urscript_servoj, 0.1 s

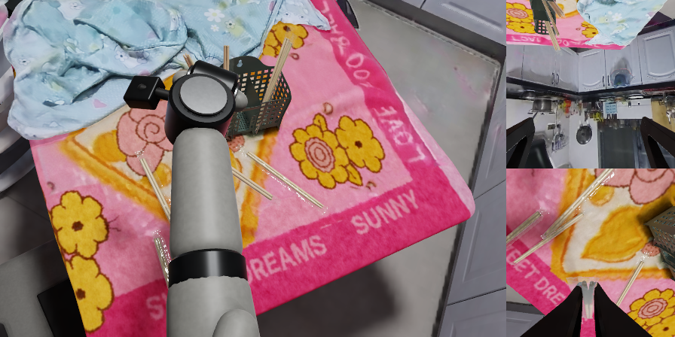R joints -54 40 -61 -117 -23 20 -84, 401 -7 220, -4 10 -99, 73 68 3, 9. L joints 47 72 125 -141 11 -69 -75, 274 258 450, 78 3 -62, -2 100 1, 89. Camera 226 -291 788, 35 32 -88, 84 -52 15
servoj([-0.9348, 0.6966, -1.0672, -2.0461, -0.3943, 0.3546, -1.4624]) # right
rq_move(228) # right
servoj([0.8288, 1.2539, 2.1762, -2.4568, 0.2000, -1.2001, -1.3117]) # left
rq_move(2) # left

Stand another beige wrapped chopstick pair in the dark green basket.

servoj([-0.9397, 0.5622, -0.9394, -1.9133, -0.2837, 0.3482, -1.5362]) # right
rq_move(242) # right
rq_move(3) # left
